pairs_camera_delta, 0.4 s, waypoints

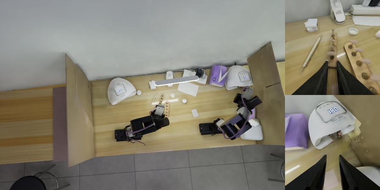R 718 -1 1374, 24 -49 84, 94 34 -7, 30. L 125 99 1423, 21 -67 72, 97 25 -5, 20. Camera 1423, 0 -23 -97

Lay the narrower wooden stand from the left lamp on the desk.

R: grip=-1 | L: position x=-1 y=+1 z=+1 rotation rx=-0.6 ry=-0.3 rz=+0.2 grip=+20
